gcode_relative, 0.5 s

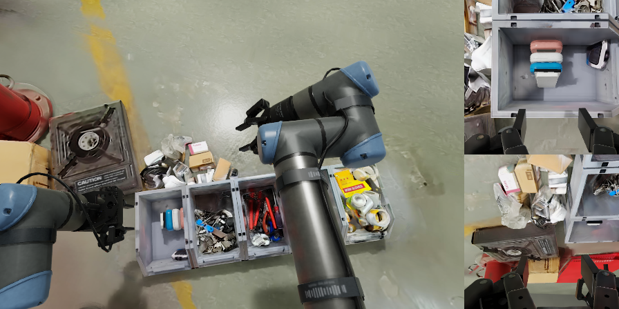R 605 -16 293, -27 68 -68, -93 -38 0, 54. L 346 230 206, 11 -27 -96, -92 -38 0, 53. Camera 339 -56 912, 33 8 -94, 24 -97 0

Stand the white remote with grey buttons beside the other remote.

M2
